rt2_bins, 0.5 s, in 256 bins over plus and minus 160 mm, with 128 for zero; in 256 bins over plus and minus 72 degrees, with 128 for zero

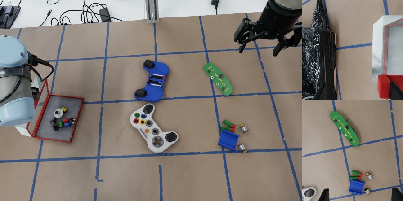R 526 -292 335, -3 0 -100, -20 -98 1, 88. L 501 486 207, 9 54 -84, -15 -82 -55, 87. Camera 171 -12 823, 42 4 -91, -3 -100 -6

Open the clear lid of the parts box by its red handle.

0 128 128 128 128 128 128 0 131 148 126 118 129 128 1
